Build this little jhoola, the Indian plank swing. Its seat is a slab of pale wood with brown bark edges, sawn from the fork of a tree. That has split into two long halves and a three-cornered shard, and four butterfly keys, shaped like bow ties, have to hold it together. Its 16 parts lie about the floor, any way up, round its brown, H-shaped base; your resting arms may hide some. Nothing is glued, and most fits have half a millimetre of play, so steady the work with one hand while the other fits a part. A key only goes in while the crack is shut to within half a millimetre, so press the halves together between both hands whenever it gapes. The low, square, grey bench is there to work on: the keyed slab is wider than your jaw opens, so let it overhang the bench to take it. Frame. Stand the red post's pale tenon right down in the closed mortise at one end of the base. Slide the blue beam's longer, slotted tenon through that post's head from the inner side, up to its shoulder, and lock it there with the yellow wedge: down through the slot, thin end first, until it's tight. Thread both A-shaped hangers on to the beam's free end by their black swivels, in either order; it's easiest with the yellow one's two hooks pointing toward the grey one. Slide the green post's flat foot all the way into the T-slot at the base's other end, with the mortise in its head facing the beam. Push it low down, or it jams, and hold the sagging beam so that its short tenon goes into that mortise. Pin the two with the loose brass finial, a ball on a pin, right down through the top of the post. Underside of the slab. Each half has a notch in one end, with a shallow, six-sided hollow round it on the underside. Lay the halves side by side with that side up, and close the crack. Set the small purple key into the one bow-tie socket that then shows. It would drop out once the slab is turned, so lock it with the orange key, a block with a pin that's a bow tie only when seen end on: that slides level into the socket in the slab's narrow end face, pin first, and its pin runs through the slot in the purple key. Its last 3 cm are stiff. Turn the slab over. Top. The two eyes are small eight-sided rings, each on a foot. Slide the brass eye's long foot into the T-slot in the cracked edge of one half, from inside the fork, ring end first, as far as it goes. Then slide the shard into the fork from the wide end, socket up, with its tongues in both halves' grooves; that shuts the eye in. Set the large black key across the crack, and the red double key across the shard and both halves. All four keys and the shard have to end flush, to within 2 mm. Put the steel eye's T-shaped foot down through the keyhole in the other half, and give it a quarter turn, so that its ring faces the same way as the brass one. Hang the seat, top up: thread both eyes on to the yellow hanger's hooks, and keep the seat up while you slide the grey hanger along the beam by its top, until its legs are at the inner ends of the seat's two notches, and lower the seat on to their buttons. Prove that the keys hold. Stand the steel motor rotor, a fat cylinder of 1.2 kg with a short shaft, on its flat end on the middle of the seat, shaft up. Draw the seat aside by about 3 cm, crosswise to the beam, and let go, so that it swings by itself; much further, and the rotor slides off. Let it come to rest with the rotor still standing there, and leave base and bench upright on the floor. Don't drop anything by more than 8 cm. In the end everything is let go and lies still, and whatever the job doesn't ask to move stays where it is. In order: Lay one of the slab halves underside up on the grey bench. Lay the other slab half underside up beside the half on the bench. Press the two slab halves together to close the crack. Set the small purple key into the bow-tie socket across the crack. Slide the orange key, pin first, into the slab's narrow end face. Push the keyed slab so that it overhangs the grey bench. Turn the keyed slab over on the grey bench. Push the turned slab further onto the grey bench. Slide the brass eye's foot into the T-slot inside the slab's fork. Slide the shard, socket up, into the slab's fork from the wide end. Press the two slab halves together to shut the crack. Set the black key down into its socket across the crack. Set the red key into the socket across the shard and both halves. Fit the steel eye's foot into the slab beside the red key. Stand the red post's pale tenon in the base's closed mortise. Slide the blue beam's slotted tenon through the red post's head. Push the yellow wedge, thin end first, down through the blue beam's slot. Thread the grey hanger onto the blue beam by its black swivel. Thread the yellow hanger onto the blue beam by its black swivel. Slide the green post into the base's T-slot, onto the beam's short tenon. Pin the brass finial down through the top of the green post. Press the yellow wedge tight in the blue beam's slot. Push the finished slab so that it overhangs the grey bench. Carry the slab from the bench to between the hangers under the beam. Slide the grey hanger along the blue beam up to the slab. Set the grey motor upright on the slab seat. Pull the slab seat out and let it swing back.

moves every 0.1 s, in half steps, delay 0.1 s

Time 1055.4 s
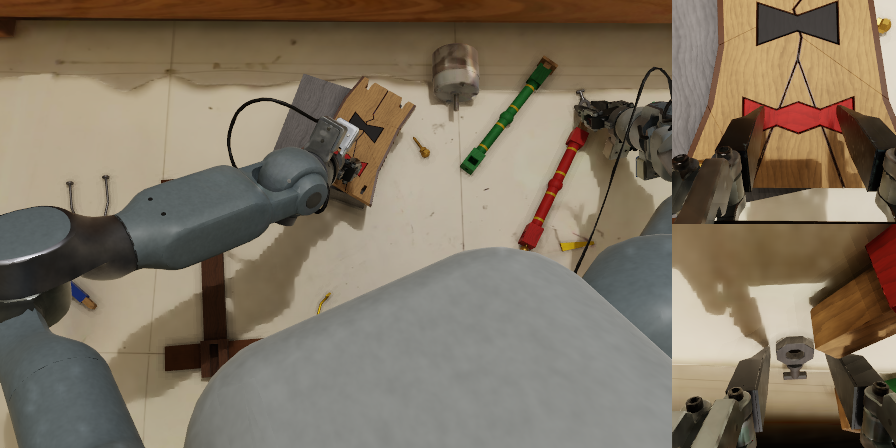C578 R635800384484579559403499474036e614664303 L505765343526586544586500449047e416657270

hold
hold
hold
R501500498500500500466
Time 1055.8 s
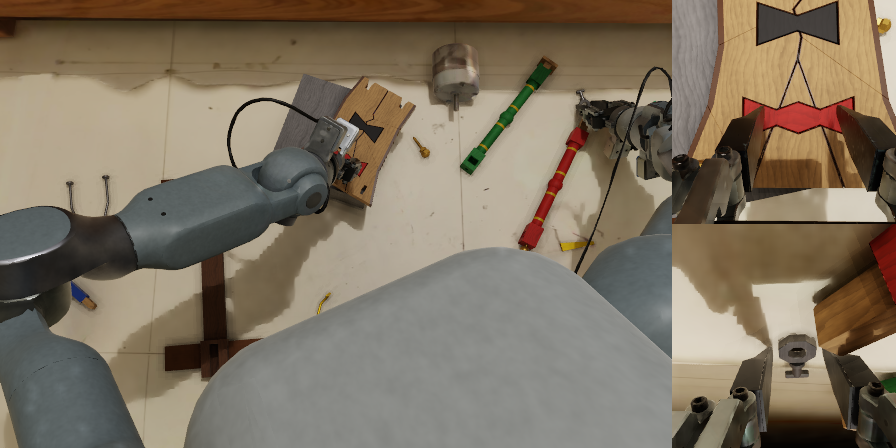C578 R636800384484579559403500475034e614664303 L505765343526586544586500449047e416657270

R501500498500500500466
R500500500500500500477
R502500501500500500477
R502500501500500500477
hold
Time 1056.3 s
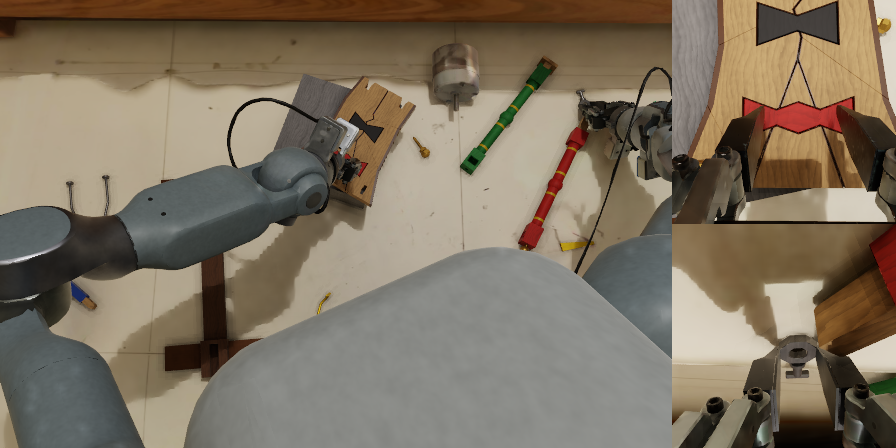C578 R636800384484579559403500475024e614664303 L505765343526586544586500449047e416657270

hold
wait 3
R498468499 L491470484
R498438499 L481440470
R486422497495508507490 L492436471501504485523
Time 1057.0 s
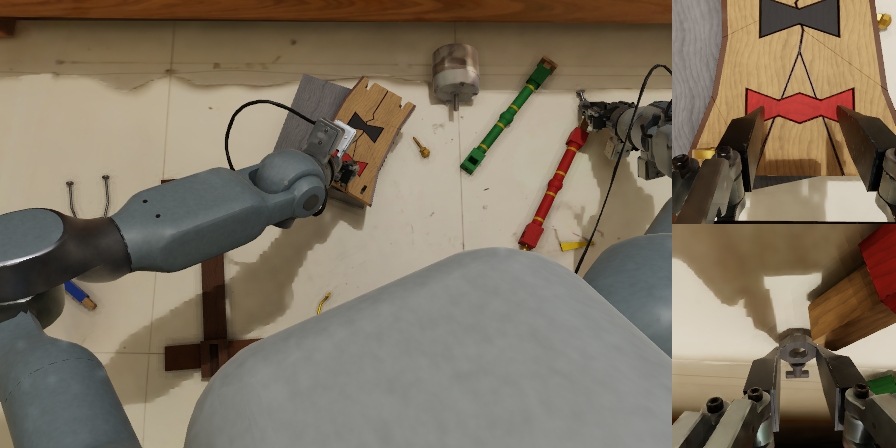C578 R636797384484579559403500475024e617659304 L503762341525587543586500449047e413656269

R464430489490514515490 L505446476502506471523
R455450488492512516490 L496468482502502477517
R458452487489514517490 L498472482503502475519
R452450480483520522490 L510468478503506465515
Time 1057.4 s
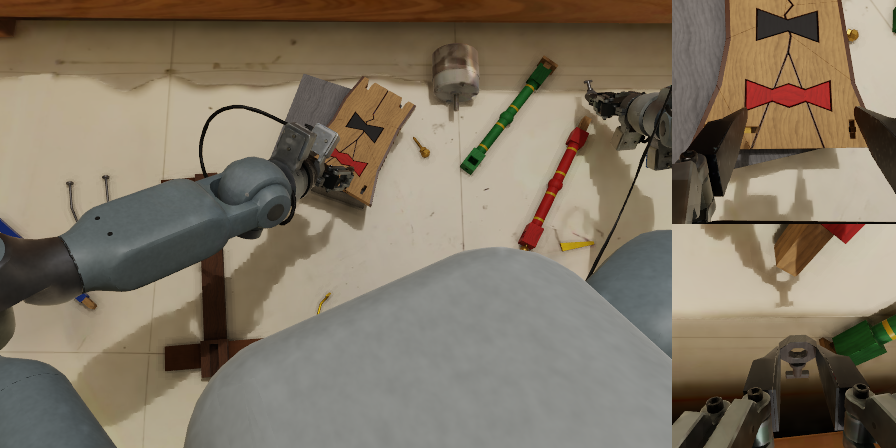C578 R632784382483582555402491484024e626641305 L502753337540581544584487447070e403652261

R466460494492514516490 L495484485500502477511
R462460494492514516490 L494492481499502478515
R456454481486520520490 L505486470502506467513
R468458494493514514490 L491498479501502479509
